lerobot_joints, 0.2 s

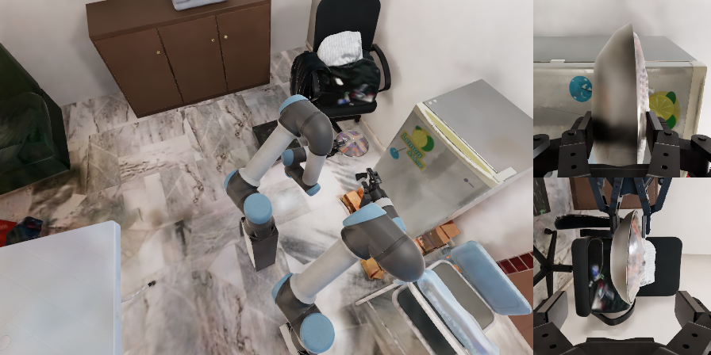R joints -170 -51 115 -217 -28 -114, 516 203 82, 25 94 -21, 6 21 98, 85. L joints -167 -41 132 -271 -113 -90, 518 407 54, 98 -18 -1, 1 0 100, 40. Camera -158 -186 1177, 20 45 -87, 91 -41 0
{"right_j1.pos": -169.5, "right_j2.pos": -51.1, "right_j3.pos": 114.8, "right_j4.pos": -216.7, "right_j5.pos": -28.0, "right_j6.pos": -114.3, "right_grip.pos": 100, "left_j1.pos": -166.8, "left_j2.pos": -40.9, "left_j3.pos": 132.3, "left_j4.pos": -270.7, "left_j5.pos": -113.3, "left_j6.pos": -89.8, "left_grip.pos": 47}

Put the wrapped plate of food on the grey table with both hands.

{"right_j1.pos": -169.5, "right_j2.pos": -50.9, "right_j3.pos": 114.3, "right_j4.pos": -216.9, "right_j5.pos": -27.9, "right_j6.pos": -114.1, "right_grip.pos": 100, "left_j1.pos": -166.8, "left_j2.pos": -40.9, "left_j3.pos": 132.3, "left_j4.pos": -270.7, "left_j5.pos": -113.3, "left_j6.pos": -89.8, "left_grip.pos": 0}
